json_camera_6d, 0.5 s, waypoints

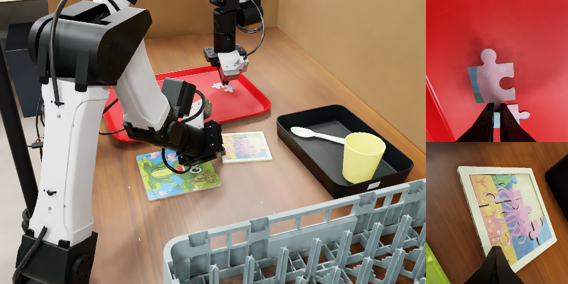R 18 20 928, 59 21 78, 79 -32 -52, 0. L 32 -169 1169, 2 80 59, -96 18 -20, 7. Camera 570, 0 -82 -58
{"right": {"position": [0.018, 0.020, 0.928], "rotation": [-0.139, -0.925, 0.354, 0.794, -0.318, -0.518], "gripper": 0.000}, "left": {"position": [0.032, -0.169, 1.169], "rotation": [0.264, 0.568, -0.780, -0.964, 0.176, -0.198], "gripper": 0.007}}

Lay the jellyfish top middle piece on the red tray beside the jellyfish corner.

{"right": {"position": [0.018, 0.026, 0.929], "rotation": [-0.137, -0.922, 0.362, 0.801, -0.318, -0.507], "gripper": 0.000}, "left": {"position": [0.028, -0.157, 1.174], "rotation": [0.260, 0.556, -0.789, -0.966, 0.154, -0.209], "gripper": 0.001}}
